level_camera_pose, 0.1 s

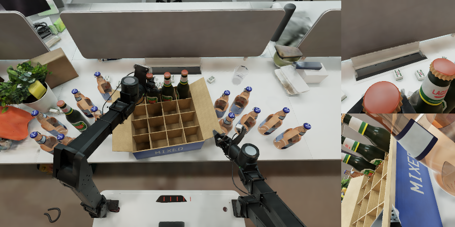R 198 742 313, -49 24 84, 56 82 9, 4. L -96 634 538, 35 32 88, 93 0 -37, 29. Camera 896, 0 87 48, 100 0 0
R550686328451524584556582509004 L476659384535532588593500463029

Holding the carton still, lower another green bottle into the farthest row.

R550686328451524584557582509000 L476660385535533588593500463000
